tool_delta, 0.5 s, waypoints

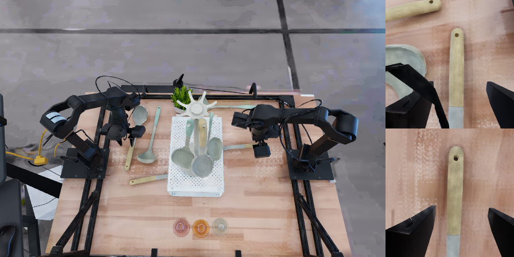R 271 954 372, 19 98 0, 7 -2 -100, 49. L -310 956 367, 4 84 -55, -98 13 13, 49. Camera 1034, -1 91 42, 100 1 0

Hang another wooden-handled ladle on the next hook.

R494496534500500499488 L500500500500500500501
